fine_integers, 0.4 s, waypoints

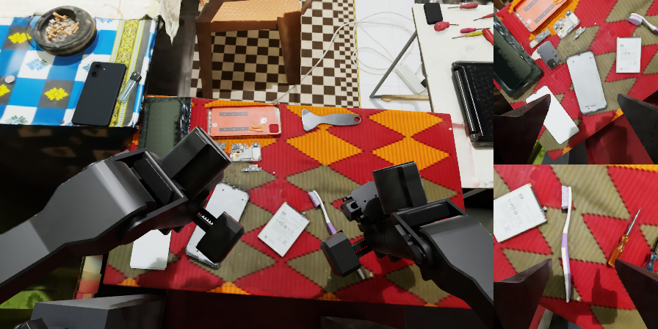R 245 -212 56, 20 12 -97, 53 -85 0, 79. L 249 77 137, 23 -15 -96, -57 -82 0, 86. Camera 133 -14 677, 34 3 -94, 8 -100 0
24490,-21172,5592,-29398,-8384,-3575,7855,24901,7686,13678,28975,-8977,4081,8575

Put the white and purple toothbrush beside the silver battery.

24527,-25762,8660,-29392,-8396,-3706,8599,24901,7687,13686,28972,-8984,4090,8600
